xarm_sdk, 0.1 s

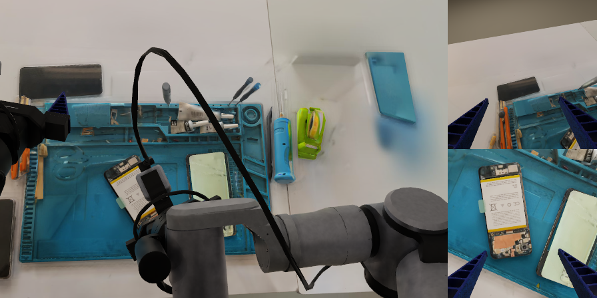R 272 12 52, 33 17 -93, 45 -89 0, 102. L 442 223 220, 81 -12 -57, -16 -99 -3, 103. Camera 166 -2 861, 28 -10 -96, -2 -100 10
right.set_servo_cartesian([271.9, 12.5, 51.6, -179.7, -21.6, 26.9])
right.set_gripper_position(840)
left.set_servo_cartesian([442.2, 223.2, 219.8, -176.5, -55.2, -12.3])
left.set_gripper_position(850)

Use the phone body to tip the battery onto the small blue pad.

right.set_servo_cartesian([268.7, 21.6, 50.6, -179.7, -21.6, 29.5])
right.set_gripper_position(847)
